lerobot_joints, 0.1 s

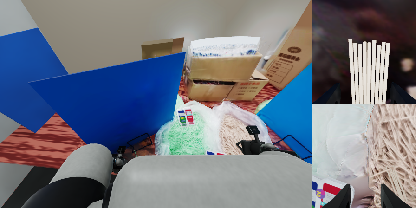R joints 48 25 49 -142 8 60 -43, 309 -420 207, 57 0 -82, -1 -100 -1, 27. L joints 39 33 6 -118 16 64 -3, 248 280 13, 13 0 -99, -6 -100 0, 44. Torso joints 681. Base. Camera 64 58 792, 70 0 -72, -1 -100 0
{"right_j1.pos": 48.2, "right_j2.pos": 24.8, "right_j3.pos": 49.1, "right_j4.pos": -141.7, "right_j5.pos": 8.4, "right_j6.pos": 59.9, "right_j7.pos": -42.8, "right_grip.pos": 30, "left_j1.pos": 39.3, "left_j2.pos": 32.7, "left_j3.pos": 5.8, "left_j4.pos": -118.2, "left_j5.pos": 16.1, "left_j6.pos": 63.9, "left_j7.pos": -3.0, "left_grip.pos": 49, "t1.pos": 681.0, "forward.pos": 0.0, "left.pos": 0.0, "turn_left.pos": 0.0}

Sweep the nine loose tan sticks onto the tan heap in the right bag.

{"right_j1.pos": 48.2, "right_j2.pos": 24.8, "right_j3.pos": 49.1, "right_j4.pos": -141.7, "right_j5.pos": 8.4, "right_j6.pos": 59.9, "right_j7.pos": -42.8, "right_grip.pos": 30, "left_j1.pos": 39.6, "left_j2.pos": 32.7, "left_j3.pos": 5.9, "left_j4.pos": -118.4, "left_j5.pos": 16.1, "left_j6.pos": 63.8, "left_j7.pos": -3.0, "left_grip.pos": 49, "t1.pos": 681.0, "forward.pos": 0.0, "left.pos": 0.0, "turn_left.pos": 0.0}
